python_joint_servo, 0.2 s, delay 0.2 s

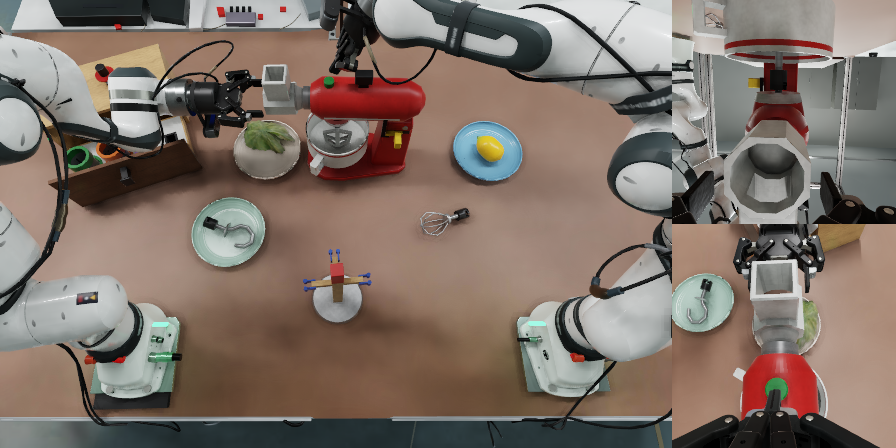R joints 23 25 23 -81 10 121 -49, 518 26 367, 1 42 -91, 100 -3 -1, 0. L joints 9 27 -17 -121 -89 96 -34, 522 195 265, -4 -100 4, 100 -4 0, 89. Camera -106 22 1058, 36 1 -93, 0 -100 -1
right.servo_j([0.404, 0.435, 0.404, -1.422, 0.175, 2.118, -0.848])
right.gripper.move(0.000)
left.servo_j([0.152, 0.468, -0.289, -2.120, -1.559, 1.677, -0.592])
left.gripper.move(0.089)

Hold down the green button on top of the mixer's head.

right.servo_j([0.424, 0.469, 0.405, -1.406, 0.158, 2.139, -0.830])
left.servo_j([0.124, 0.456, -0.306, -2.132, -1.598, 1.724, -0.590])
